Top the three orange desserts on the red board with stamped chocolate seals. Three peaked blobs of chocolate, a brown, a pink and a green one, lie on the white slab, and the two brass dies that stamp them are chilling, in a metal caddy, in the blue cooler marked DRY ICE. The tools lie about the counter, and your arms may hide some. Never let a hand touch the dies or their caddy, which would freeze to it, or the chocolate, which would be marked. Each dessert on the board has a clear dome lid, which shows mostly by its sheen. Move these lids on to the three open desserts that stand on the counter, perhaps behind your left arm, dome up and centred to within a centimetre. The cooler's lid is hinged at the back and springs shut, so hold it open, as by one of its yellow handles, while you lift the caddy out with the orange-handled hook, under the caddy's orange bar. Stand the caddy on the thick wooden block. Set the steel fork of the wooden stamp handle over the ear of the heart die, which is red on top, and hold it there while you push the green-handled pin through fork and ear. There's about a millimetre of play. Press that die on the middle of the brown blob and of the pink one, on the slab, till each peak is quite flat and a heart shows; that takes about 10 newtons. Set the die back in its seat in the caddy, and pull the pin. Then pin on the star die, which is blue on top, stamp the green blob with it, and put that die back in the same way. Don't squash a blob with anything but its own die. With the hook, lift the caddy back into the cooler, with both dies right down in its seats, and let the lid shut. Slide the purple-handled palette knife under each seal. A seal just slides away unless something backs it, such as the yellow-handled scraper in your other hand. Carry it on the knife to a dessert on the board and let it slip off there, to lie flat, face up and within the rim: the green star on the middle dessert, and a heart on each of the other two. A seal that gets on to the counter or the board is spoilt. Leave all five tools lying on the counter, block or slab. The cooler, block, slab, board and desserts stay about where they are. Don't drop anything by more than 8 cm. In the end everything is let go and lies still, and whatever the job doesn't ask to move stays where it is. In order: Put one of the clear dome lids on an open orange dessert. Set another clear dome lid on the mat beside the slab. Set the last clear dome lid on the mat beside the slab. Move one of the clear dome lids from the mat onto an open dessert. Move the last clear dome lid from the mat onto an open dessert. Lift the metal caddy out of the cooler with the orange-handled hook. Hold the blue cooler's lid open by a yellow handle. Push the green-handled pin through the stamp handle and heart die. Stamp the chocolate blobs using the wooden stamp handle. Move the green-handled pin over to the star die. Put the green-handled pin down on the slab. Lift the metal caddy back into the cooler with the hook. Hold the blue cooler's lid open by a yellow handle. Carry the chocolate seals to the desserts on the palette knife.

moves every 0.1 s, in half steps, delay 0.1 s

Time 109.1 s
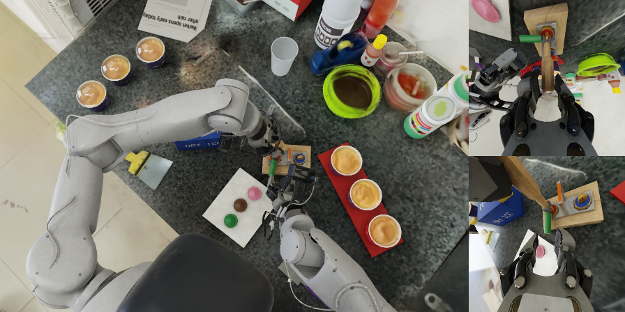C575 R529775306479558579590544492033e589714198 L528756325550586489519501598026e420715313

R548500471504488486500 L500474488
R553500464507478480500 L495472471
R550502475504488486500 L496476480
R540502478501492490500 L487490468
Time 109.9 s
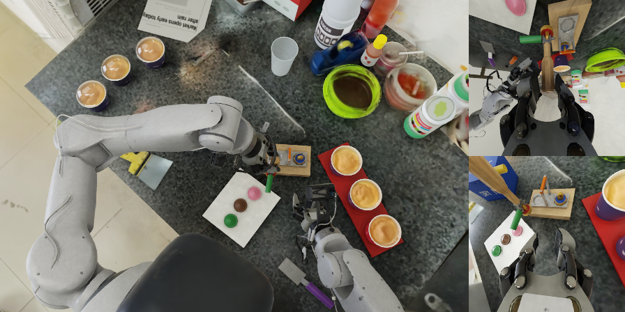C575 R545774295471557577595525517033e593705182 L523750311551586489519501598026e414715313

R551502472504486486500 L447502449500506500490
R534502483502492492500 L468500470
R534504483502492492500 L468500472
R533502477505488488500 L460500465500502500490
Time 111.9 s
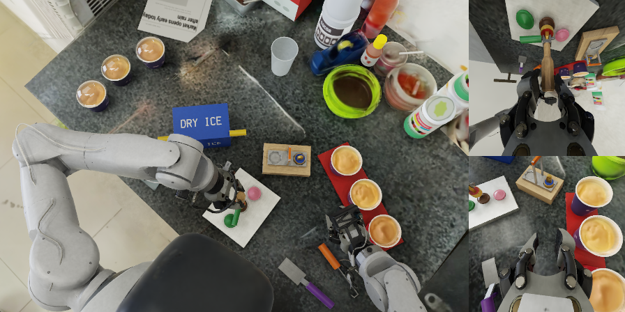C575 R565774283463558573589501545033e593701167 L502754290549586485526501596026e393714307

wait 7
L500508500
L500514500
L499510498
L499508498
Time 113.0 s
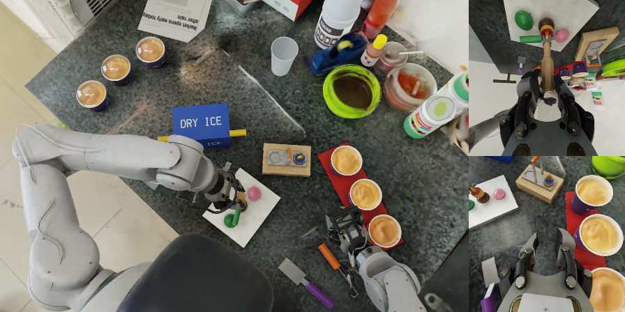C575 R565775283463558573589501545033e593701167 L503756290549586486526501597026e393715307

L500512500
L500512500
L499512498
L499514498
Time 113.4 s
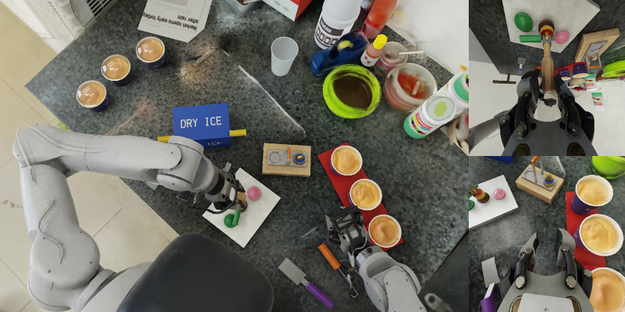C575 R565775283463558573589501545033e593701167 L503757290550585486526501597026e393715307

L496516497
L496514497
L495510498
L495508498
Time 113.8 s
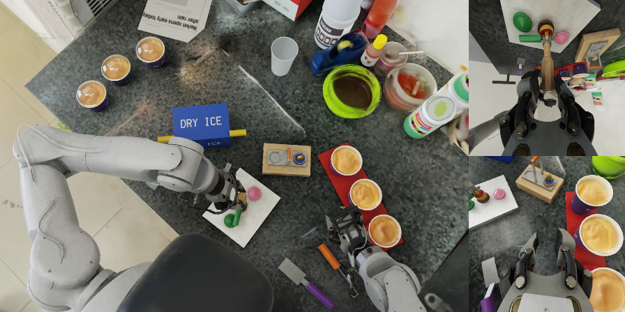C575 R565775283463558573589501545033e593701167 L503758290550585486526501597026e393715307

L496506497
L496506497
L497506499
L497506499
L497506499
L496506497
L496506497
L497504499
L497504499
L497504499
L497504499
L497504499
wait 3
L499482498
L499462498
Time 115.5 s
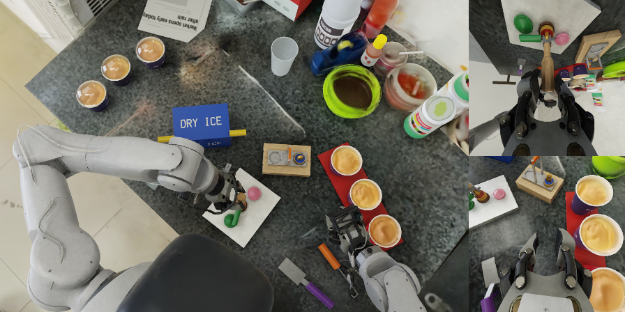C575 R565775283463558573589501545033e593701167 L502759290549586485526502597026e393715307

L520458516
L539466529
L539476529
L526482518
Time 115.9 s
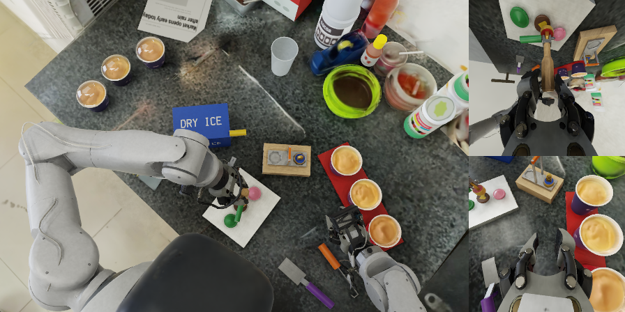C575 R565775283463558573589501545033e593701167 L505754293548586485526502597026e397715309

L521490514
L521496514
L518498513
L516496509
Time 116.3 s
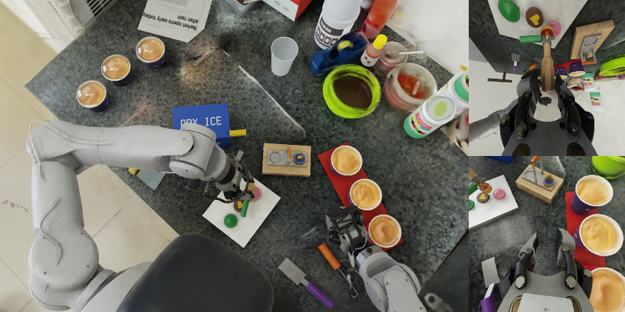C575 R565775283463558573589501545033e593701167 L509754296548586485526502597026e400715310

L516496509
L516494507
L516494507
L516494507
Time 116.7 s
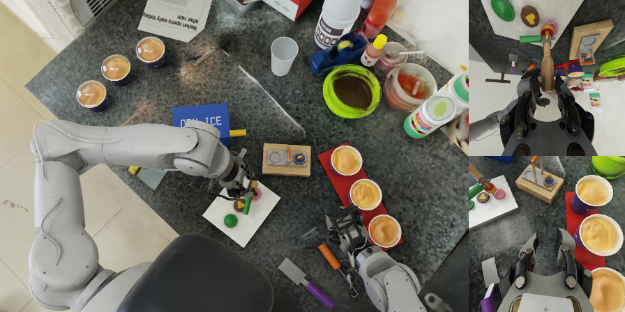C575 R565775283463558573589501545033e593701167 L511755298548586485526502597026e402716310

L513494507
L509492504
L508490502
L507490501
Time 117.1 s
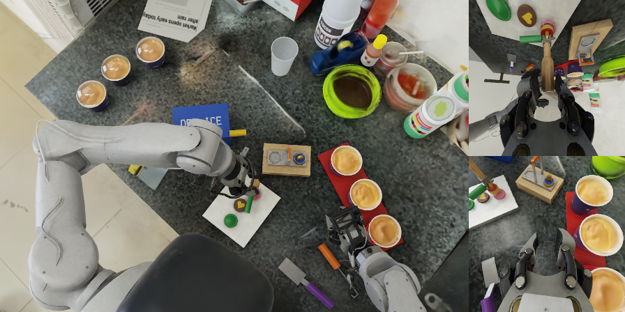C575 R565775283463558573589501545033e593701167 L512756299548586485526502597026e403716310

L507490501
L507490501
L507490501
L506490499
L506490499
L504492500
L504492500
L504492500
L504494500
L503496501
hold
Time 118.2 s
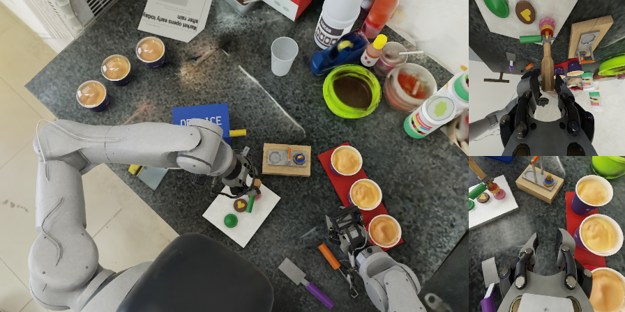C575 R565775283463558573589501545033e593701167 L512755299549586485526502597026e403716310

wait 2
L500506500
L500512500
L497516499
L497512499
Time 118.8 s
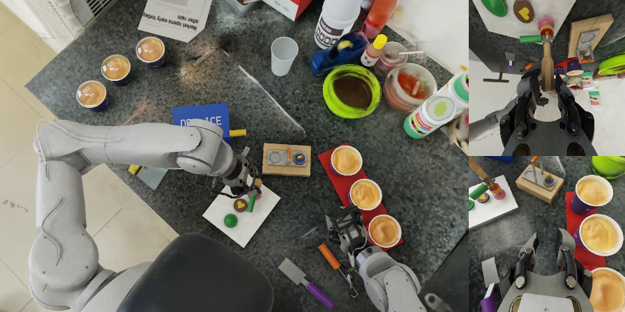C575 R565775283463558573589501545033e593701167 L513755299550586486526501597026e403716310

L497512499
L498516501500502500490
L497518499
L496516500
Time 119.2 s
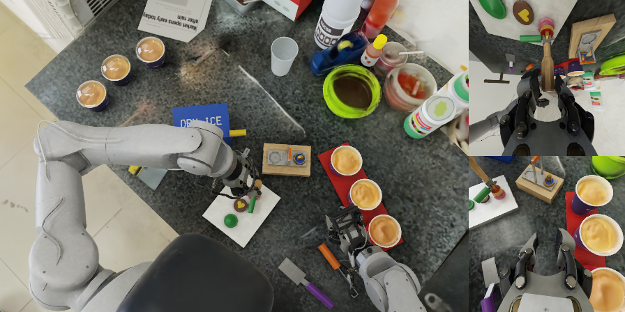C575 R565775283463558573589501545033e593701167 L513757299550585485527500596026e403717310

L494514501
L493514499
L493512499
L493512499
L494512501
L494510501
L493510499
L493510499
L493510499
L495510498
L495510498
L495508498
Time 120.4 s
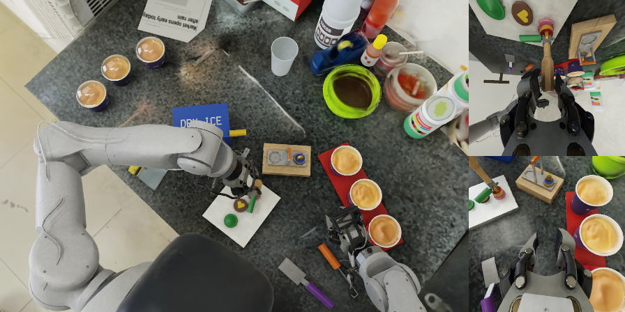C575 R565775283463558573589501545033e593701167 L513758299551585485527500596026e403717310

L496508500
L496508500
L496506500
L496506500
L496506500
L496506500
L496506500
L497506499
L497504499
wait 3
L500478500
L500452500
R480500513499508507500 L527450524503490496490
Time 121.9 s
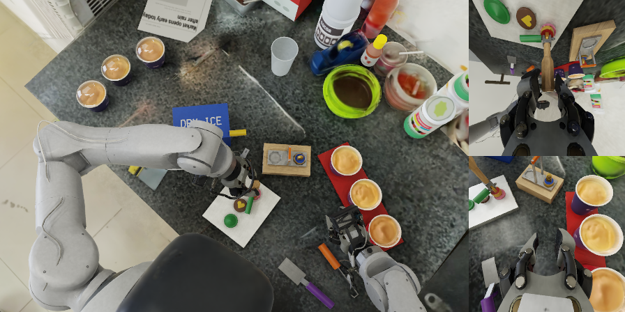C575 R565775283463558573589501545033e593701168 L512757298548586485527502596026e404717310

R457500526498518517500 L554462544502482495490
R446502523496514518500 L552476540501484497490
R448502522497512515500 L549482544501484497490
R450500525497516515500 L550486550501484497490
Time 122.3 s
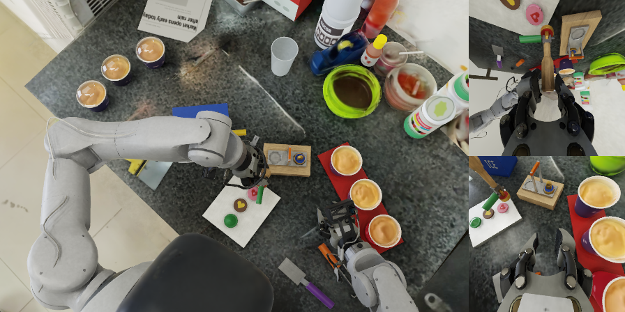C575 R559775287467556576594510534033e593703171 L519752306550586490516502599026e410716312

R444500526496516518500 L553490555501482497490
R437500530495518521500 L537490559501490497490
R432500535496520523500 L521492564
R445498524497512515500 L513490548501496497490
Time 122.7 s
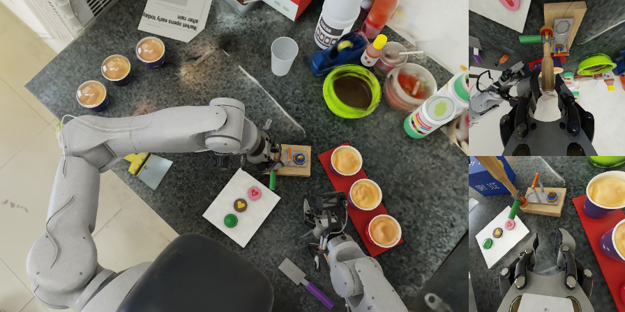C575 R550775293472554579595524518033e593705177 L526752317550586495508502600026e417715313

R448500522496512514500 L512496530
R451500527498516517500e492532532 L511502524
R445500524498512517500e491536533 L508506523
R466502512499508510500 L507502512
